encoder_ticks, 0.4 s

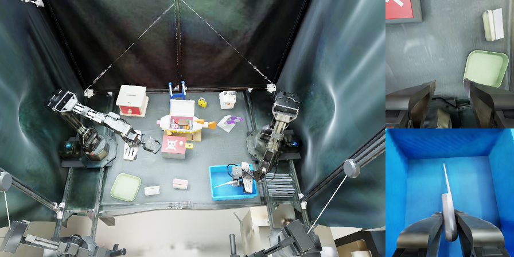R joints 69 -2 53 -59 43 119, -220 -257 41, 2 60 -80, 100 -3 0, 9. L joints -24 -16 29 0 76 -14, -102 230 171, -1 -3 -100, -98 18 0, 41. Camera -690 -14 1340, 53 -3 -85, -4 -100 1
2836,2020,2649,1371,2533,3398,9,1779,1861,2375,2050,2913,1890,41

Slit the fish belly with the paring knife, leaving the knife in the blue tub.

2845,2035,2657,1359,2526,3428,0,1779,1861,2375,2050,2913,1890,40
